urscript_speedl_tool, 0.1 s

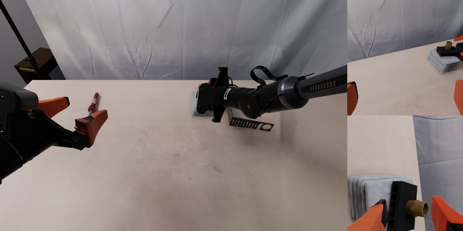R 113 362 471, -32 50 80, 9 -83 55, 47. L -194 248 268, 39 21 90, 92 0 -40, 99. Camera 493, 0 71 71, 100 0 0

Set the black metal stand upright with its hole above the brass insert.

speedl(in_tool([-0.045, -0.043, 0.005, 0.35, -0.10, -1.21]), a=5) # right
rq_move(133) # right
speedl(in_tool([0.000, 0.000, 0.000, 0.00, 0.00, 0.00]), a=5) # left
rq_move(1) # left
